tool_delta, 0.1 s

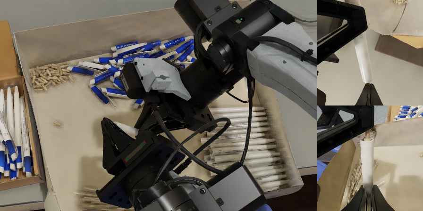R -23 712 181, -72 54 -45, -36 27 89, 8. L -63 657 170, -50 34 80, -71 36 -60, 1. Camera 856, 0 96 29, 100 0 0

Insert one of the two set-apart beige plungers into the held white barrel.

R496500499500501499492 L476501495501500489499
